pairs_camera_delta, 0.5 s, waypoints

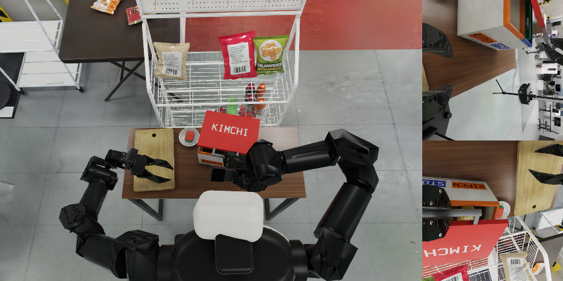R 58 65 1175, -30 -27 91, 15 -96 -24, 13. L -176 147 1279, 90 31 31, -19 91 -37, 47. Camera 1347, -1 -38 -93

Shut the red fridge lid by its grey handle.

R: position x=-1 y=+17 z=+23 rotation rx=-0.2 ry=+0.1 rz=+0.0 grip=-7 | L: position x=+0 y=+0 z=+0 rotation rx=+0.0 ry=+0.0 rz=+0.0 grip=+1
